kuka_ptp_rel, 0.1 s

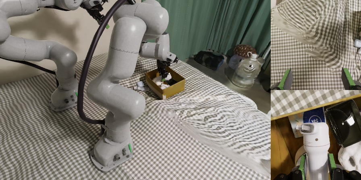R joints 16 24 4 -121 -11 149 56, 565 -58 75, 11 -3 -99, -44 -90 -2, 41. L joints 4 -63 5 -160 2 127 11, 355 310 414, 51 1 -86, -4 -100 -4, 87. Camera -293 -703 808, 53 58 -63, 74 -68 -1

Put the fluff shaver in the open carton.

R: PTP_REL {A1 -0.03, A2 -0.19, A3 0.09, A4 -0.08, A5 0.13, A6 -0.16, A7 -0.06}
R: GRIP(50.9)
